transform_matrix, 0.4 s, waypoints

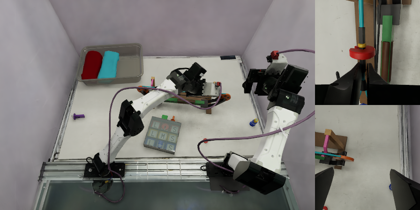R 291 -383 323, 86 1 -51, 1 -100 -1, 82. L 359 -163 177, 30 -58 -76, -89 12 -44, 8. Camera -172 23 944, 51 2 -86, 0 -100 -2
right matrix: 0.505 0.008 0.863 0.291 -0.001 -1.000 0.010 -0.383 0.863 -0.006 -0.505 0.323; gripper: 0.082
left matrix: -0.349 -0.888 0.298 0.359 -0.806 0.122 -0.579 -0.163 0.478 -0.442 -0.759 0.177; gripper: 0.008

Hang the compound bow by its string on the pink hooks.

left matrix: -0.340 -0.883 0.324 0.363 -0.829 0.119 -0.547 -0.161 0.444 -0.454 -0.772 0.170; gripper: 0.000
